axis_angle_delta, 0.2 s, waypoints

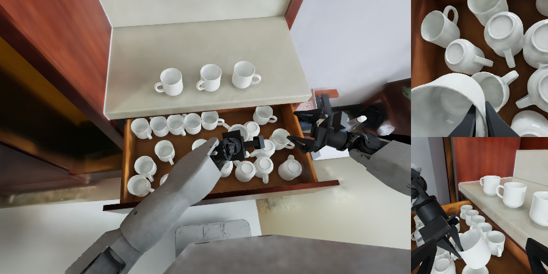R 428 -257 329, 45 89 -1, 89 -45 0, 88. L 442 -115 178, 38 -51 -77, -92 -9 -39, 9. Base. Head -6 66. Camera 166 53 897, 40 -4 -91, -10 -99 0

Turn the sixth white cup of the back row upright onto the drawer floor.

right position: 0.0 0.0 0.1; rotation: -0.58 0.75 -0.32 0.1; gripper: 9.0
left position: 3.1 -0.7 -1.6; rotation: 0.88 -0.47 0.09 13.1; gripper: 0.0
base: 0.0 0.0 0.0
head: 0.0 0.2
